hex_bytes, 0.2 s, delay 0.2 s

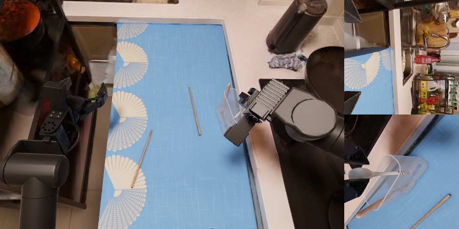R 297 641 363, 23 87 43, -79 -9 61, 26. L -228 639 437, 14 27 95, 99 -3 -14, 108. Camera 843, 7 89 44, 100 -7 0

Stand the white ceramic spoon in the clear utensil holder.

8157FC83D800800800FFF800800800800800800000
